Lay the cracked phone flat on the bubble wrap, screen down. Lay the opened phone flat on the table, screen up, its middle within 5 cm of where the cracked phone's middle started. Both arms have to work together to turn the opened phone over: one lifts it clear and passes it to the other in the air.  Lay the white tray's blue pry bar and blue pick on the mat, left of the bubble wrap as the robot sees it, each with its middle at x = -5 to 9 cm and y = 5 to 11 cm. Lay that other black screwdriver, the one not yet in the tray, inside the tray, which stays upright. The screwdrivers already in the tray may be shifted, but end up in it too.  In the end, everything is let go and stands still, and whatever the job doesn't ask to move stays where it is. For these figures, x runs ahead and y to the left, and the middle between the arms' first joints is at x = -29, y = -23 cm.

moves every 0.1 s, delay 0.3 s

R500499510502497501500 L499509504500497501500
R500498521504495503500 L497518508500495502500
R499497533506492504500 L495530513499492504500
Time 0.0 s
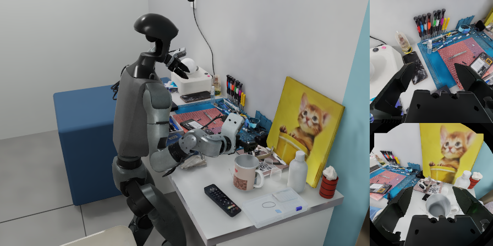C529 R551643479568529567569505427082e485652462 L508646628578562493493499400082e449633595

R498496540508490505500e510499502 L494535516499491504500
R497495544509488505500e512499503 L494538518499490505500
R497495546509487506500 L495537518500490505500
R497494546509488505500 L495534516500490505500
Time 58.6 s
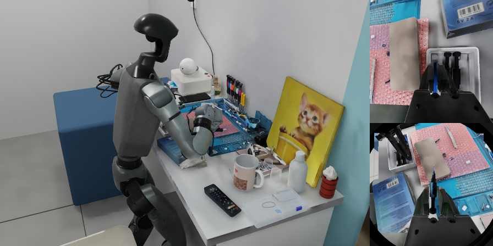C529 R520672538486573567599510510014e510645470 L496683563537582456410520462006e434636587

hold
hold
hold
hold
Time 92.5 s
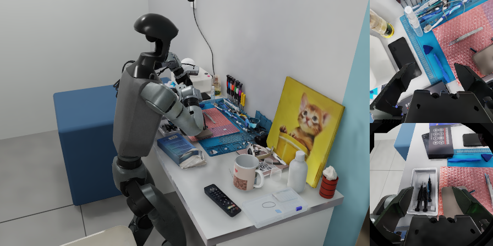C529 R493667574461567563590513541080e509644505 L512665619549587501491506401081e452627597

hold
hold
hold
hold
hold
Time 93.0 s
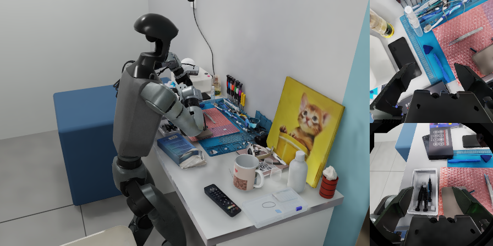C529 R493667574461567563590513542080e509644504 L512665619549587501491506401081e452627597

hold
hold
hold
hold
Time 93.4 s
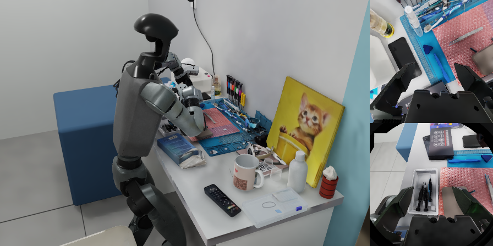C529 R493667574460567563590514542080e509644504 L512665619549587501491506401081e452627597

hold
hold
hold
hold
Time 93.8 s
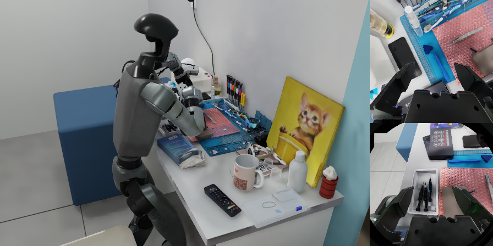C529 R493667574460567563590514542080e509644504 L512665619549587501491506401081e452627597

done
